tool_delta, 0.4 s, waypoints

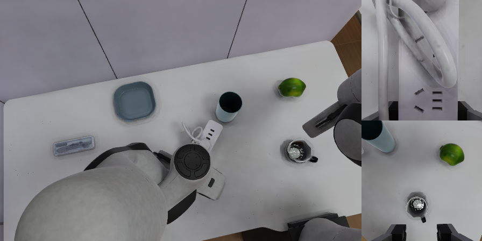R 362 600 204, 0 100 -1, 84 1 53, 32. L 20 766 77, -1 100 0, 88 1 -48, 48. Camera 835, 0 95 31, 100 0 0

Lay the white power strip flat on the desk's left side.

R482511592499501456501 L459442499500500447455
